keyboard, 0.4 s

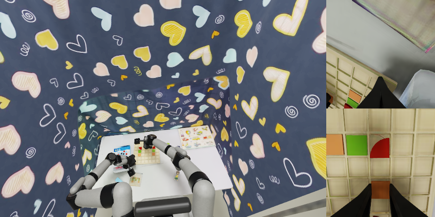R -156 1140 607, -26 97 3, -6 -4 100, 23. L -238 1146 468, 35 92 17, -85 39 -35, 0. Camera 1164, -1 74 68, 100 1 0

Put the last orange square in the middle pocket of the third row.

R> z14
